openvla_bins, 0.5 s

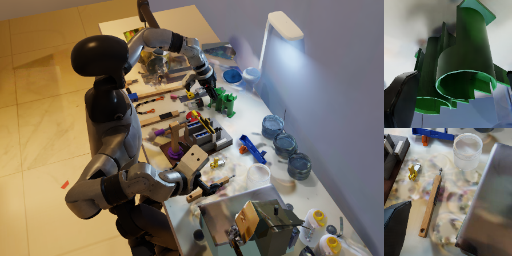R 34 122 956, 57 -2 82, 69 56 -46, 81. L 84 -131 1392, 40 62 68, -2 -73 68, 64. Camera 1028, 0 -67 -75

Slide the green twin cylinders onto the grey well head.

128 128 128 128 128 128 255 130 130 131 128 127 129 71
